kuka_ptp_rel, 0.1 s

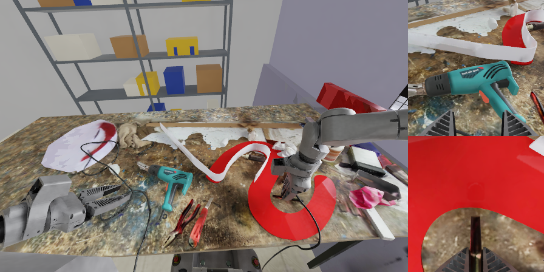R joints 23 -70 -121 -125 31 -58 38, 252 -287 21, 0 1 -100, 98 -19 0, 11. L joints 152 31 -58 -141 -42 16 -39, 162 326 182, 68 -46 -58, -56 -83 0, 50. Base. Camera -103 25 629, 79 5 -62, 4 -100 -3

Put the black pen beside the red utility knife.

R: PTP_REL {A1 -0.68, A2 1.74, A3 1.62, A4 -0.01, A5 2.02, A6 -1.58, A7 -1.13}
R: GRIP(0.0)
L: GRIP(51.2)
